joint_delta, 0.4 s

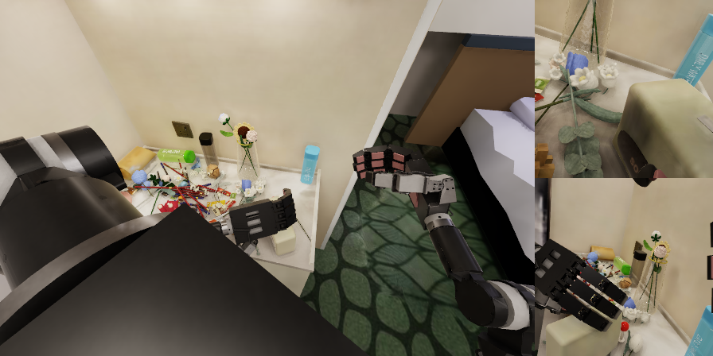R joints 134 -98 -114 -84 20 36 61, 545 75 414, 10 83 54, 54 41 -73, 83, tips -31 89 164, -3 175 199, -8 200 174, -6 219 146. L joints 100 68 116 114 130 6 85, 415 298 128, 29 -47 -83, -96 -11 -27, 96, tips -28 -96 160, 14 -196 198, 7 -220 173, 6 -237 142. Torso joints 59. Base. Head 39 49. Camera 99 39 819, 52 41 -75, 63 -78 0

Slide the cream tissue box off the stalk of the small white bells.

R500500500500500500500499t500500500i500500500m500500500r500500500 L475475551451477441509486t500500500i486513491m483515491r484514492 B500500500 E500500
